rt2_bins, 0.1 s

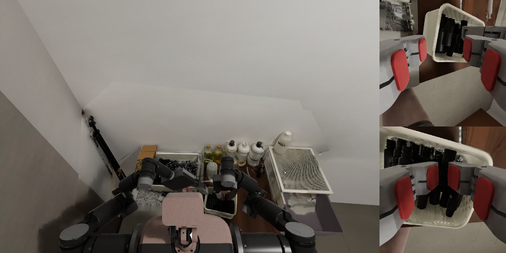R 333 -225 87, 0 -10 -99, -2 -99 10, 19. L 320 -66 182, 1 -56 -83, -2 -83 56, 65. Camera -126 -27 1223, 69 2 -73, 0 -100 -2

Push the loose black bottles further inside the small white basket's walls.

0 128 128 128 128 128 128 209 128 128 128 128 128 128 101
